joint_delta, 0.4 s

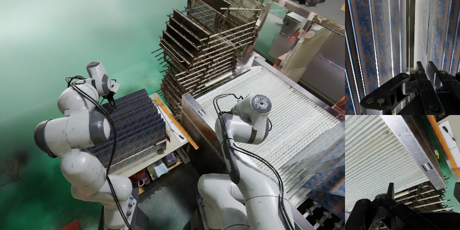R joints -5 -62 -8 -162 -4 126 -9, 342 -332 566, 45 0 -90, 1 100 1, 87. L joints -3 3 13 -124 -5 125 73, 535 346 409, -1 -5 -100, 89 46 -3, 13. Camera -195 -34 1362, 57 0 -82, 0 -100 0

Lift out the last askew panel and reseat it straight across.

R500500500500500500500501 L500451499580531375473553
